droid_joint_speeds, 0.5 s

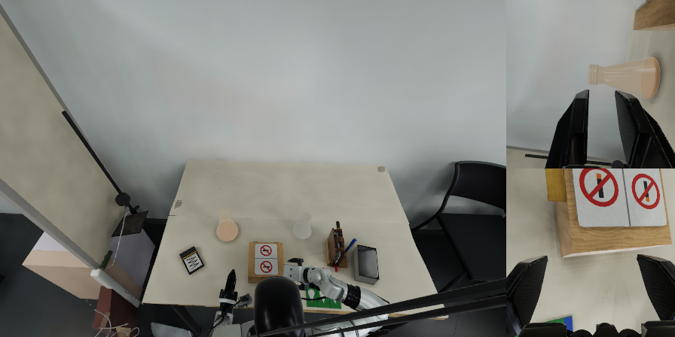R joints -42 -71 27 -51 35 63 36, 238 -75 111, 38 52 -76, 92 -14 36, 73. L joints 24 43 -30 -42 67 32 25, 235 137 117, 98 -16 9, 9 -1 -100, 21. Camera -116 59 1077, 68 0 -73, -1 -100 -1

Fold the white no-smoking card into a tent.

[-1.29, 0.84, 1.46, 0.03, -0.56, 0.60, -0.08, 0.12, 0.00, 0.00, 0.00, 0.00, 0.00, 0.00, 0.00, 0.76]
